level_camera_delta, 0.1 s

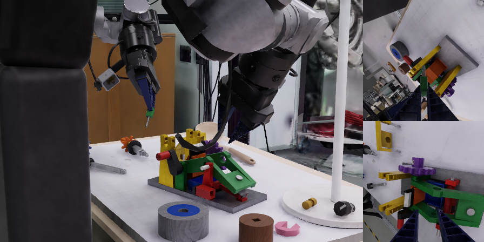R 92 247 1041, -29 80 52, 68 56 -48, 29. L -72 223 1189, 15 70 -69, 26 65 71, 9. Camera 385, 0 21 98, 100 0 0

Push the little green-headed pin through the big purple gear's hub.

R500500500500500500501 L504498502502505496491
